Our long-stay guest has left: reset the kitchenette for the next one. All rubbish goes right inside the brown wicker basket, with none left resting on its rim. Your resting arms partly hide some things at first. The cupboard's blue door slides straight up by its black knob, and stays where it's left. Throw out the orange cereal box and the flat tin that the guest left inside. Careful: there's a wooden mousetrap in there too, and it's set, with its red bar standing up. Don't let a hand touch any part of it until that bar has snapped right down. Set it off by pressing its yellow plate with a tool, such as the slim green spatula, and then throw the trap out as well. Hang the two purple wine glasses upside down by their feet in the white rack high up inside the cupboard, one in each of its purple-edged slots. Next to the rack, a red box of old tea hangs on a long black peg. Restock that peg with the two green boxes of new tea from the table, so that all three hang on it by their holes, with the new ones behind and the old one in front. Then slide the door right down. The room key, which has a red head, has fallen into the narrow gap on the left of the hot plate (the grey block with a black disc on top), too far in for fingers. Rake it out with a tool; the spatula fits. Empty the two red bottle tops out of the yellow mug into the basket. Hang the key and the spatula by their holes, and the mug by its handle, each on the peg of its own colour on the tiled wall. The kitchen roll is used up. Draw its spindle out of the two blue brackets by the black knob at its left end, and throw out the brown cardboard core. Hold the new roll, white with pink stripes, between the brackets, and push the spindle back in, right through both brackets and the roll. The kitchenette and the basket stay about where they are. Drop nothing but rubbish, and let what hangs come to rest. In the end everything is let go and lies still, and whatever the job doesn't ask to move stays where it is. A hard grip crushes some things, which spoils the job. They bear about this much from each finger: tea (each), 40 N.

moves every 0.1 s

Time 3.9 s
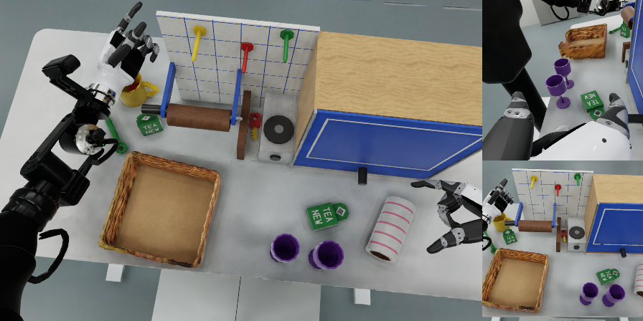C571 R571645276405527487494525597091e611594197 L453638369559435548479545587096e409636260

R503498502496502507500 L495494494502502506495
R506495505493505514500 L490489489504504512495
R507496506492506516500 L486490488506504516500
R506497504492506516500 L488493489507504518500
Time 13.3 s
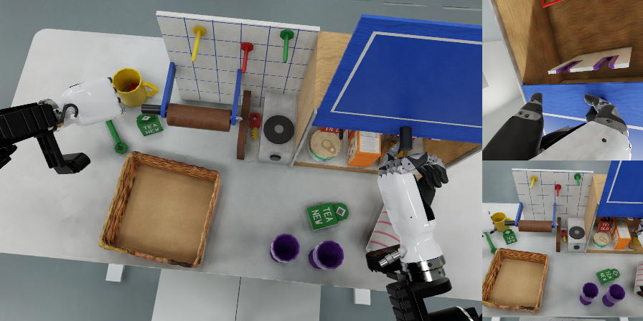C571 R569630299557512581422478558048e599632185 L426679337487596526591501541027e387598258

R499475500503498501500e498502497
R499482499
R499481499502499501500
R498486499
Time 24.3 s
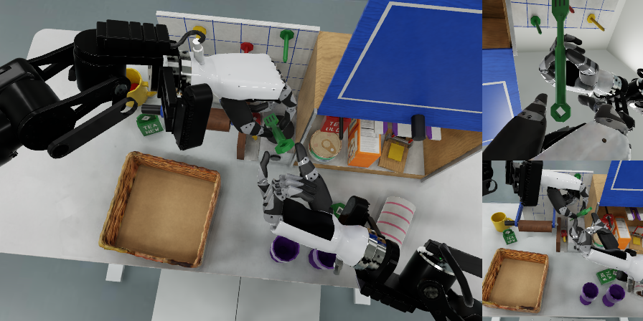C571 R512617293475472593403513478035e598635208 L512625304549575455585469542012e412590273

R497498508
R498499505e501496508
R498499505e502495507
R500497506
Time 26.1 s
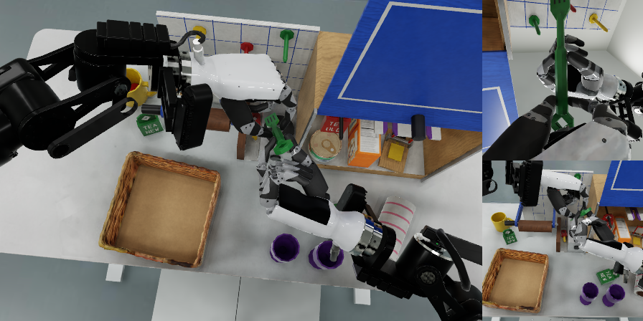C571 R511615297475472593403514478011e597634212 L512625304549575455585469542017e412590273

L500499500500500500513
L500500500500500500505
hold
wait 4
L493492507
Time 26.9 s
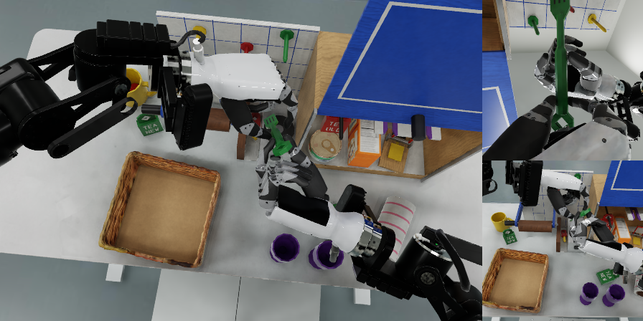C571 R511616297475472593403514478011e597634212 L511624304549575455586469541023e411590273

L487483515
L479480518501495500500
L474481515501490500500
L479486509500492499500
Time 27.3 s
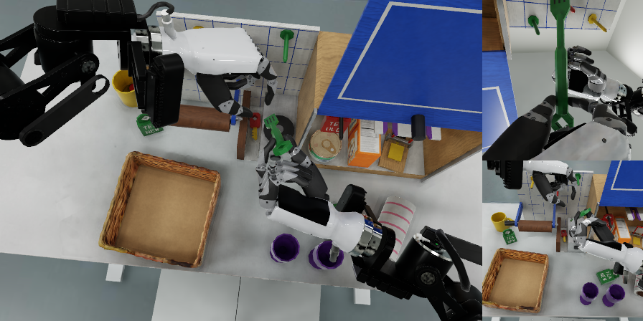C571 R511615297475472593403514478011e597634212 L504617311553574459582469548023e407587270

R503503490496500501493 L476489509500490499500
R506506479492500501493 L470491511499487499500
R506507479492500500493 L472492510499488499500
R513510479493502498493 L471496510499488499507
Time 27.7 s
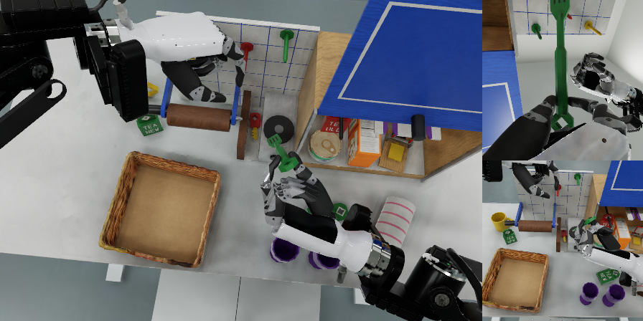C571 R513617290476480595403511478010e601631205 L493613315560573468572468562024e398586265

R520512476493503496493 L468498511498487498507
R518514479493503496493 L471500511498488498505
R522515484495505494493 L471503510497488498513
R528515486497506493493 L468505511496487498513
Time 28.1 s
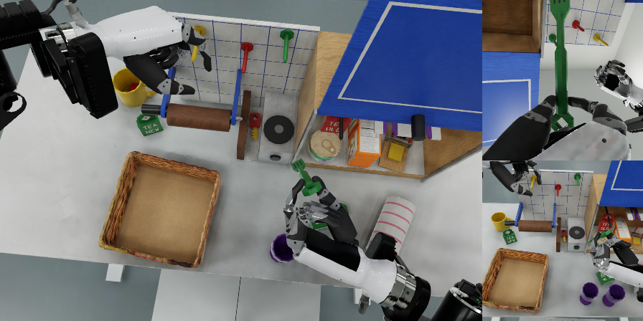C571 R522620283481488597403515483010e606622194 L481613320568570477558468575034e390586259

R525516488497505493493 L470506511497488498507
R527517492498505492493e509465481 L473509509497489498510e486508486
R531515494501506491493e507462483 L472512509496488498510
R534517495501508490493 L471512510496488498507
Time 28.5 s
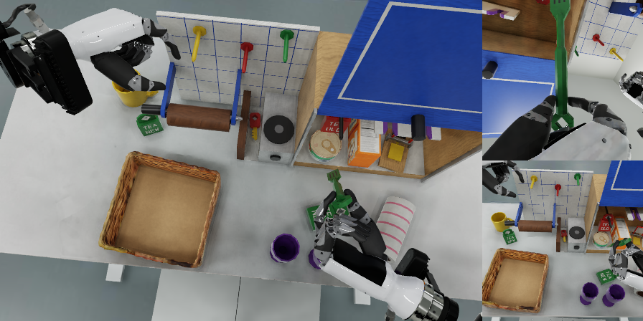C571 R534625280489488599404526493010e609609186 L470616325573567486543470585042e384588253

R521514496499505494493 L482508506498493499500
R521515499500504493493 L481511506497492499510
R529513503504506491493 L476515508496489498510
R532517503503507491493 L471517510496488498506
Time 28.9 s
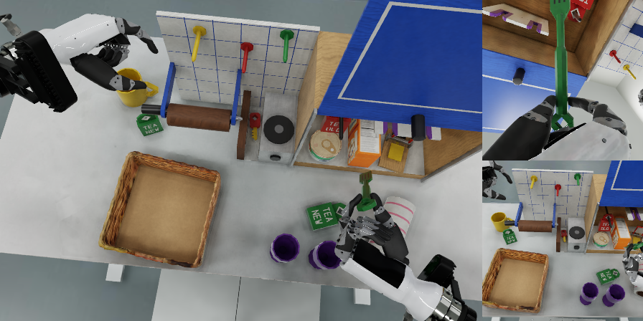C571 R545630281496485599407537502010e609602183 L461620329577564494530473591048e381589249

R528518505503506492493 L472519509496488498514
R526518507503506493493 L471521510495487498514
R522514508503505495493 L474521508495488499508
R519515511504504496493 L475522508496488499510
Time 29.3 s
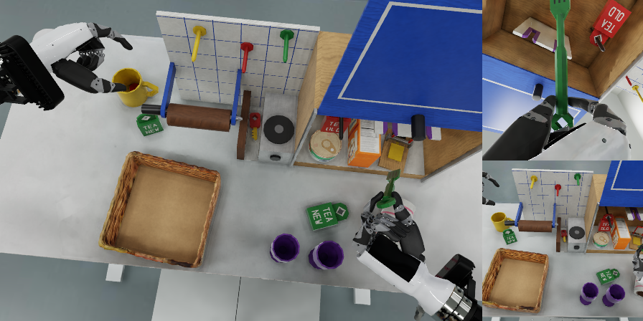C571 R555637283502481598412546510010e609603181 L450627333578562505512477597061e378590245

R518517515504504496493 L475524508496487498510
R515514516504503497493 L477523507496488498506
R510512515504502499493 L478524506496489498510
R508512516503501500493 L478527507496487498510
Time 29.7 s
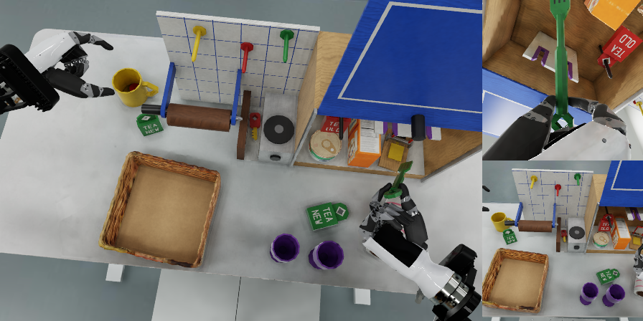C571 R561644289505477597414549516010e608612183 L441636338579559517493482598071e377592244

R505510514 L480525506496488499506
R503508512502500501493 L484526505496489499507
R502509512503499501493 L484529507496487498506
R501508510 L487527505496489498500
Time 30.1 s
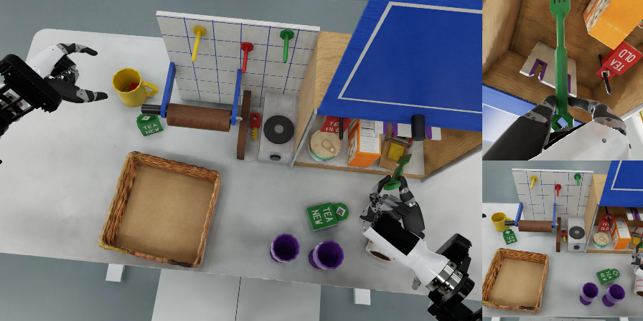C571 R563649294505474597414549517010e606619186 L433646341576559529474487596075e378594245

R500502506 L490528505497489498500
R498500502 L489532508497486498500
L493529504496489499500
L497528504497489498500
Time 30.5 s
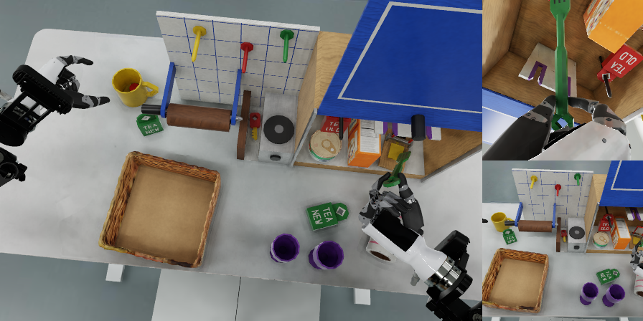C571 R564649295505474596414548518010e606620186 L429656344572558539459491591075e379598248

L497532507497487497500
L500528503497491498500
L504523503498493498500
L505522504498492498500
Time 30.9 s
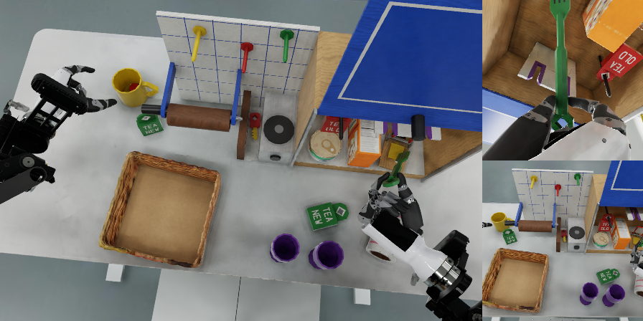C571 R563649295505474596414548517010e606621187 L428666347566556549443495582075e383604253

L506521503497493498500e508521507
L505516502498495498500e506518503
L504514501499496498500
L505512501499497499500
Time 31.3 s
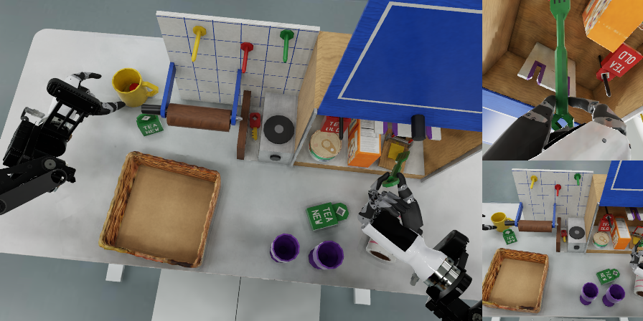C571 R563649295505474596414548517010e606621187 L430672348563556553437498578076e386610255

L505509501499498499500
L504507501499498499500
L502507501
L503507501499498499500
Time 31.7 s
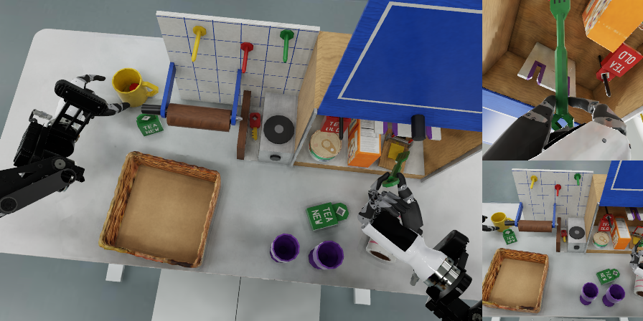C571 R563649295505474596414548517010e606621187 L431675349563556555435499576076e388613256

L503506501e503511499
L503506501499499500500e502512498
L501506499
L501503499
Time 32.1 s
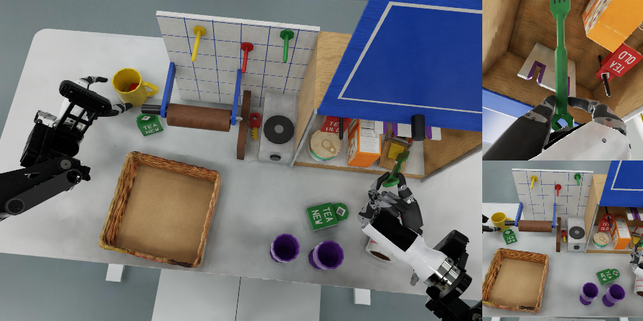C571 R563649295505474596414548517010e606621187 L432676349562556555433500574076e389616257

hold
hold
R501504501 L505505504
R501508502 L510509509
R501509503 L512508509
